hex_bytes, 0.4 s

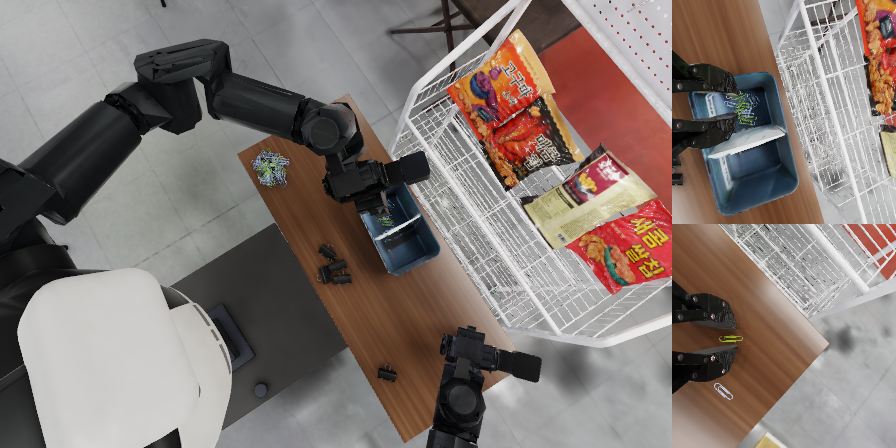R 317 968 -121, 29 96 -6, -24 1 -97, 21. L 111 869 209, 33 94 7, 21 0 -98, 21. Camera 1002, 0 98 18, 100 0 0

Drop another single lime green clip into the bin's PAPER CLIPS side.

7FD7F17F080A8107FAFFF6683E47508017D17E2C44
